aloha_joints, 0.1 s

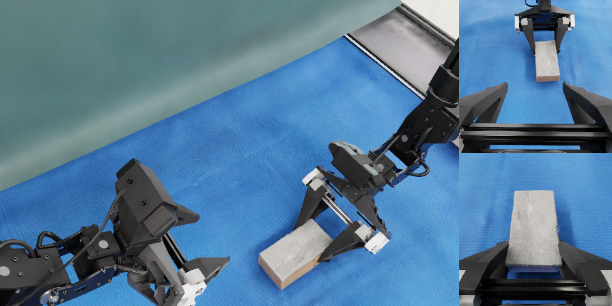R joints 3 23 51 1 -44 -1, -24 -35 24, -5 86 -51, 100 6 0, 46. L joints 1 -26 65 3 -16 -4, 0 129 158, 0 -87 -50, -100 -1 0, 68. Camera -292 278 741, 53 -33 -78, -53 -85 0
[0.016, -0.446, 1.138, 0.054, -0.279, -0.063, 0.99, 0.061, 0.407, 0.893, 0.022, -0.772, -0.025, 0.67]

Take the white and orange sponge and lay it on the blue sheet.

[0.016, -0.446, 1.138, 0.054, -0.279, -0.063, 0.99, 0.015, 0.405, 0.910, 0.023, -0.779, -0.021, 0.50]
